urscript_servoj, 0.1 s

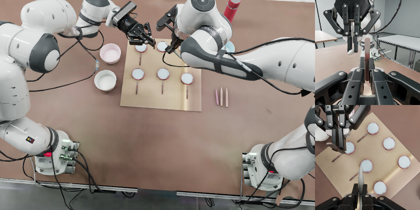R joints 49 2 1 -112 0 129 -1, 401 -36 331, 16 18 -97, 79 -62 2, 9. L joints -27 32 6 -100 -81 77 132, 424 57 327, -59 -80 0, -80 59 0, 7. Camera -150 0 1206, 31 2 -95, 7 -100 1
servoj([0.8629, 0.0435, 0.0152, -1.9545, -0.0019, 2.2498, -0.0216]) # right
rq_move(227) # right
servoj([-0.4705, 0.5516, 0.1037, -1.7529, -1.4221, 1.3410, 2.3046]) # left
rq_move(234) # left

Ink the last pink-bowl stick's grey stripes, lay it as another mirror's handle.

servoj([0.8298, -0.0420, -0.0194, -2.0335, 0.0293, 2.2551, -0.0842]) # right
rq_move(255) # right
servoj([-0.4687, 0.5517, 0.1067, -1.7535, -1.4213, 1.3417, 2.3051]) # left
rq_move(255) # left
